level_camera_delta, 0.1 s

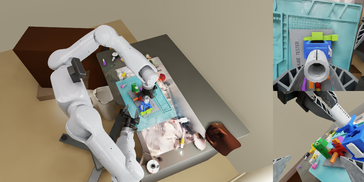R -29 1001 563, 17 -1 99, 68 72 -11, 80. L 63 979 628, 0 100 0, -87 0 -49, 34. Camera 1118, 0 82 57, 100 0 0

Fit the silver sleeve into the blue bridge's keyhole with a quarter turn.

R500500500500500500501 L498505502501500500485
